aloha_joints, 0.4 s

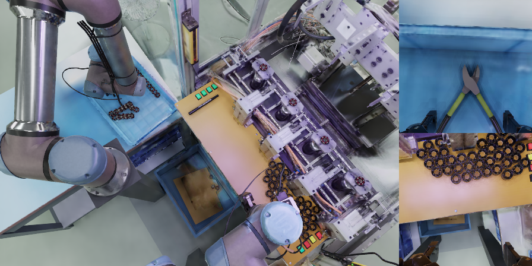R joints 90 -97 149 -142 -90 190, 289 -119 354, -1 0 -100, -17 -99 0, 88. L joints 138 -24 122 -189 -90 -230, 183 661 24, -1 0 -100, 99 17 -1, 88. Camera 175 -14 1178, 16 23 -96, 83 -56 0
[2.414, -0.412, 2.137, -3.300, -1.563, -4.023, 1.00, 1.564, -1.699, 2.600, -2.476, -1.579, 3.322, 1.00]

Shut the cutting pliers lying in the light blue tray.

[2.414, -0.394, 2.127, -3.308, -1.563, -4.023, 1.00, 1.564, -1.699, 2.600, -2.476, -1.579, 3.322, 1.00]
